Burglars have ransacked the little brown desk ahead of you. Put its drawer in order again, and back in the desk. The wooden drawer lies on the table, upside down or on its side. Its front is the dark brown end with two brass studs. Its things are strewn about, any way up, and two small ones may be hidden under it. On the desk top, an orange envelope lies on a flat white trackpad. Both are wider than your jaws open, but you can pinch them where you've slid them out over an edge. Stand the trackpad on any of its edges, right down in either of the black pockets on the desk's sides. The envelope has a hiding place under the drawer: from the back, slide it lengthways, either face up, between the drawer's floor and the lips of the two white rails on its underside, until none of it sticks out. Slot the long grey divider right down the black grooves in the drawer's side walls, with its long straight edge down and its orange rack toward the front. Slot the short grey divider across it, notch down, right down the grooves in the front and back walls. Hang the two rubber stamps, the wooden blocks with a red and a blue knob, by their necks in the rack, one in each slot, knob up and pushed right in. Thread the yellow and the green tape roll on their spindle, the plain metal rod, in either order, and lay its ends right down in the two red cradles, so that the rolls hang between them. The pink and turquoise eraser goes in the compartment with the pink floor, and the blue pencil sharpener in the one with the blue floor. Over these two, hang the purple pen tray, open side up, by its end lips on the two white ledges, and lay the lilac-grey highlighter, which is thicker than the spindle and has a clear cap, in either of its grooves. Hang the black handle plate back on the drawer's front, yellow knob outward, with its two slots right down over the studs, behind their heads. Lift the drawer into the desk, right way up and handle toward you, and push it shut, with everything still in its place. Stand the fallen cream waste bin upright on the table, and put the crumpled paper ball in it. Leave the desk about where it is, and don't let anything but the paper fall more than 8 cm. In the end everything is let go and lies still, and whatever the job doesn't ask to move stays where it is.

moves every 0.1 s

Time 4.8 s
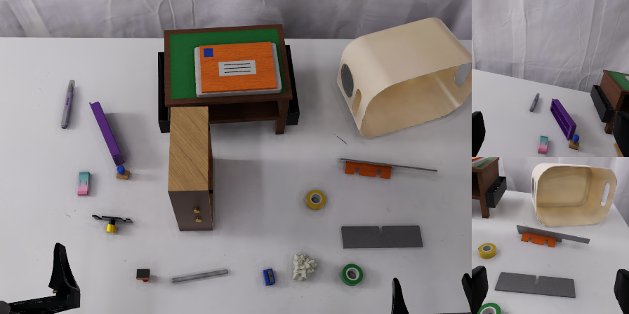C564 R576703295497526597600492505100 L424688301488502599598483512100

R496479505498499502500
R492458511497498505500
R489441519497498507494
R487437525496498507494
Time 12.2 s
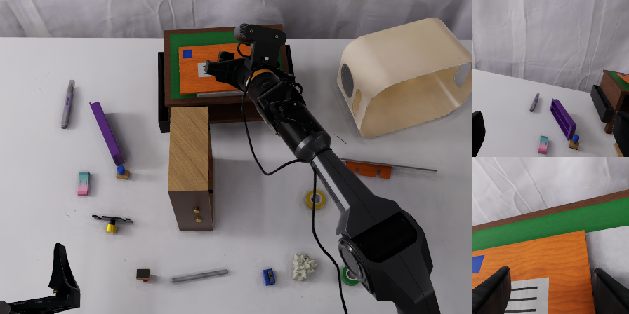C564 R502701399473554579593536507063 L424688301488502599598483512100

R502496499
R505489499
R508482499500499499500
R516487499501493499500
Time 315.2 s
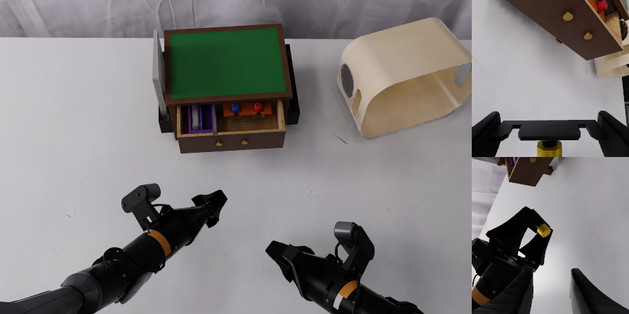C564 R517699305439550561549585479028 L489716332552551569564423509074

R493497508503511524505 L537484498497501475490
R496498510503511523505 L538481499497501474490
R500498515502510524500 L538479500496502474490
R504498518503509523500 L537479499496503474490
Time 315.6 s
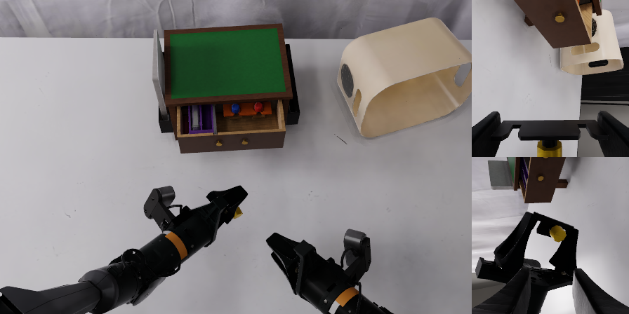C564 R516702309438533572519594473033 L501712331564537567537408515074

R509497522504506519505 L532481499496503477490
R513497523504504514505 L527484499497504482490
R512497520503502511500 L521487499498503486490
R509497515503500508500 L518489499499503489490
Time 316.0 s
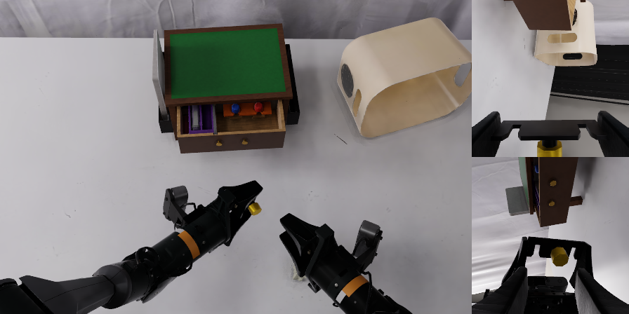C564 R522702317440522577503597474037 L509708331571527565519404519074

R506497511503499506500 L514491499499503491490
R502496505502499504500 L514491499499503491490
R499496501502498502500 L514490499499503491490
R498497499 L514490499499503491490
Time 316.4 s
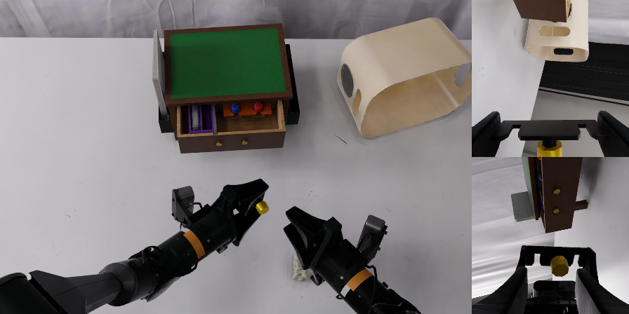C564 R523702320440520577499597474037 L512707331574522563510403522074

R498497499 L514490499499503492490
R498497499 L514491499499503492490
R498497498 L514491499500503492490
R498497499 L512492499500503493490
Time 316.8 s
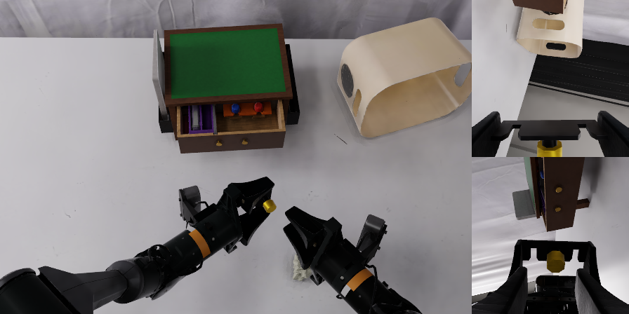C564 R523702320439519577499597475037 L515706331576518562503403524074

R499498499 L509493498501503495490
L506494498501502497490
L505494499
L505495499
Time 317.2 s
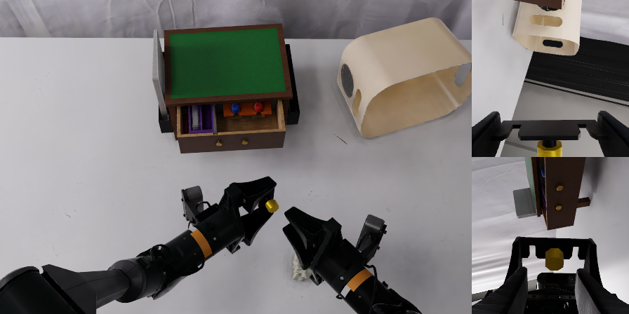C564 R523702319439518577499597476037 L516705331577516561501403525074

L505495499
L504496499
L503498499
hold
